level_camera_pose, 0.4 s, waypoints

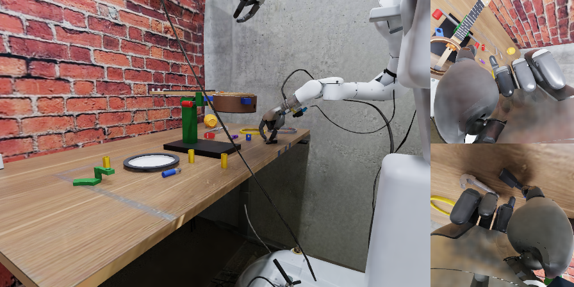R 237 215 1072, -1 100 1, 51 2 -86, 21, tips -62 -147 227, -60 -176 226, -30 -140 134, -6 -137 139, 10 -146 127. L 76 -246 919, -74 65 19, 31 7 95, 32, tips -60 150 218, -59 193 219, -28 153 120, -7 157 116, 12 161 110. Camera 242, 0 22 98, 100 0 0
R559554518499600501551502414021t500500500i500500500m500500500r500500500l500500500 L519438480426565519531507595032t500500500i500500500m500500500r500500500l500500500

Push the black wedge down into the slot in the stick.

R559558518500600501551501414023t500499500i500501500 L519438480427565519531507595033
